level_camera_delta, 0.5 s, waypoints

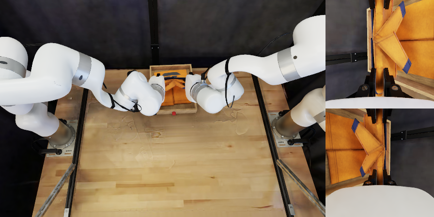R 110 822 527, -22 66 72, -3 -74 68, 12. L -9 824 524, 14 67 73, 3 74 -68, 12. Camera 964, 0 90 43, 100 0 0

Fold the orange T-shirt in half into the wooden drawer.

R501523479506500500488 L501524479506500501488
